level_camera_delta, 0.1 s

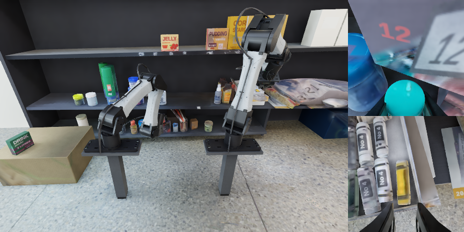R 476 305 930, 9 80 59, 99 -3 -11, 23. L -133 583 965, -20 39 90, 98 1 22, 30. Camera 439, 0 46 89, 100 0 0

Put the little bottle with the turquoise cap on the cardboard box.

R500500500500500500499 L501498501500500500490
